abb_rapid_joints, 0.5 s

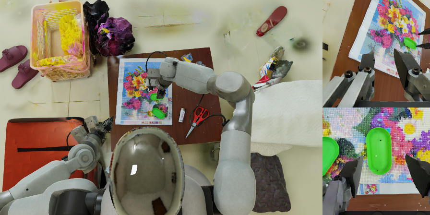R joints 21 78 -92 59 53 -29 -36, 539 -7 50, 2 21 -98, 100 -6 0, 55. L joints 80 -19 -3 -132 -99 -10 -37, 364 214 186, 68 -21 -70, 23 -85 48, 25. Camera 11 -30 1397, 31 0 -95, -3 -100 -1
T_ROB_R: MoveAbsJ [20.6,77.6,-92.0,58.6,52.6,-29.1,-36.3], vmax, fine, tool0;
T_ROB_R: g_MoveTo 54.8;
T_ROB_L: MoveAbsJ [80.1,-19.0,-3.0,-132.2,-99.2,-9.6,-37.0], vmax, fine, tool0;
T_ROB_L: g_MoveTo 24.7;

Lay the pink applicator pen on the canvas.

T_ROB_R: MoveAbsJ [16.0,66.6,-80.0,66.4,74.7,-42.5,-7.5], vmax, fine, tool0;
T_ROB_R: g_MoveTo 46.4;
T_ROB_L: g_MoveTo 25.1;
